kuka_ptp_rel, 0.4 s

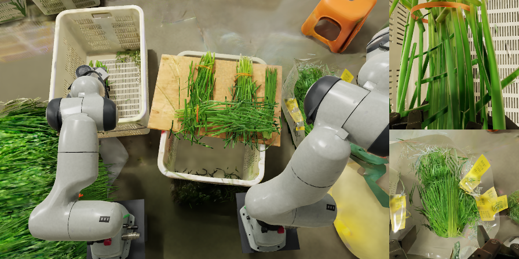R joints -10 24 -41 -109 32 131 -68, 463 -764 539, 20 0 -98, -1 -100 0, 87. L joints -3 77 15 -80 -27 165 24, 690 458 143, 19 12 -97, 2 -99 -12, 54. Camera -27 -32 1526, 32 -2 -95, -7 -100 0

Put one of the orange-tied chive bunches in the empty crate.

R: PTP_REL {A1 -0.16, A2 0.32, A3 0.08, A4 0.30, A5 0.08, A6 -0.23, A7 -0.06}
R: GRIP(86.3)
L: PTP_REL {A1 1.67, A2 10.26, A3 1.24, A4 12.54, A5 0.62, A6 -2.01, A7 -2.61}
L: GRIP(14.2)
